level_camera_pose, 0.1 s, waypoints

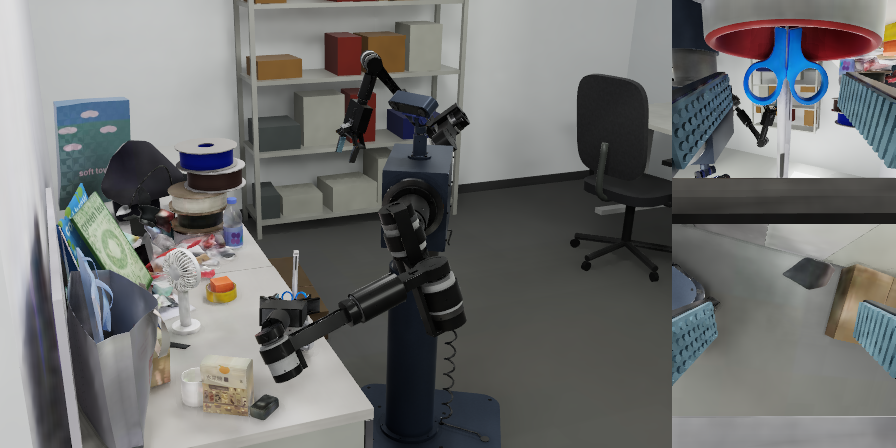R 32 707 2638, -29 96 4, -49 -19 85, 84. L -103 793 1647, 8 25 97, -100 1 8, 70. Base. Head 50 37. Camera 911, 0 34 94, 100 0 0
R508677909471596504451481585084 L474698662508525597400501508070 B500500500 E500500

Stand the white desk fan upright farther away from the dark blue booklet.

L474698661507525597400500507073 E498500
